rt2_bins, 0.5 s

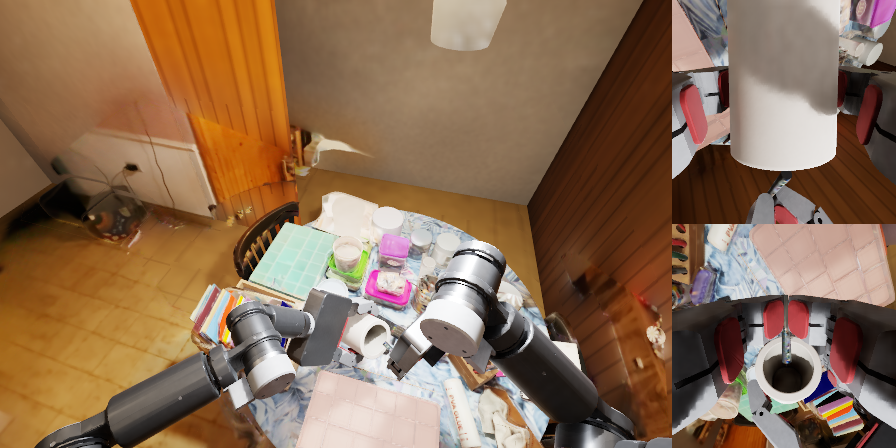R 351 -155 363, 9 6 -99, -63 78 -1, 11. L 452 -78 310, 32 -50 -80, 74 -39 54, 86. Base. Camera 77 -4 1089, 70 -1 -71, -2 -100 -1

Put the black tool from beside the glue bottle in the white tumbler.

0 164 160 117 128 128 128 230 128 128 128 128 128 128 57 128 128 128
